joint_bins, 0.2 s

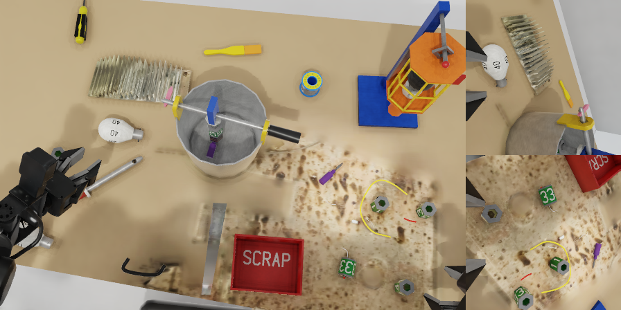R joints 49 -29 -36 -131 9 24 69, 221 -381 109, 34 41 -85, 82 -58 5, 57. L joints 31 37 18 -131 24 40 -23, 383 305 140, 73 -36 -58, -48 -87 -5, 33. Camera 159 1 1087, 27 3 -96, 10 -99 0

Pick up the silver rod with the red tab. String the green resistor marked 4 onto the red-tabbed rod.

127 111 148 133 141 127 127 133 148 143 138 154 120 92 95 78
